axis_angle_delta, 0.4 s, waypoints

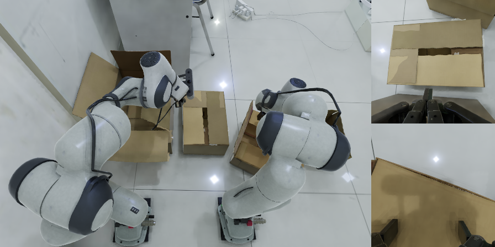R 430 -477 134, -3 -2 -100, -14 -99 3, 88. L 445 4 345, 17 -31 -94, -99 -2 -17, 1. Camera -116 20 1165, 47 -3 -88, -2 -100 2

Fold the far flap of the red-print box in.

right position: 0.1 0.2 -3.0; rotation: 0.60 -0.80 0.10 1.9
left position: 0.0 0.0 0.0; rotation: 0.93 -0.17 -0.33 0.5; gripper: 0.0
